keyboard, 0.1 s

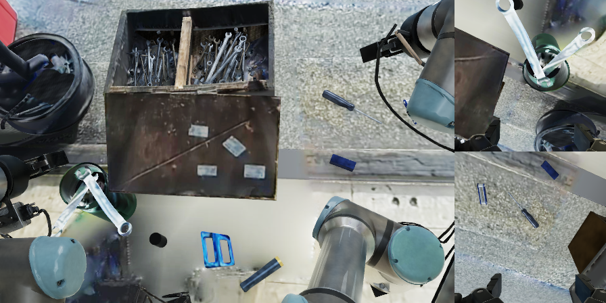R 237 648 456, -15 88 46, -96 -1 -28, 88. L -455 662 243, -7 89 45, -95 8 -30, 87. Camera 1064, -12 93 36, 99 13 0

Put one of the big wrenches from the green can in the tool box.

L> d5 f24 s8 k1 q3 l5
